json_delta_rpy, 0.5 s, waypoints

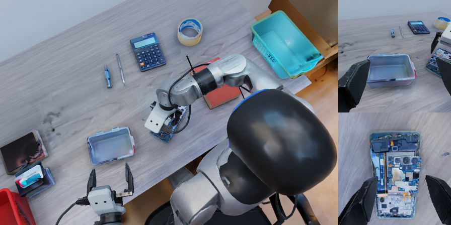R 236 64 40, -11 17 -98, 89 45 -2, 62. L 166 274 161, 89 -40 -24, -39 -92 6, 82. Camera 47 167 791, 26 -16 -95, -54 -84 0

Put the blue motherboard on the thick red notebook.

{"right": {"position": {"x": 7.1, "y": 2.1, "z": -19.6}, "rotation": {"roll": 0.4, "pitch": -0.8, "yaw": -0.2}, "grip": 0.76}, "left": {"position": {"x": 0.0, "y": -0.1, "z": 0.2}}}
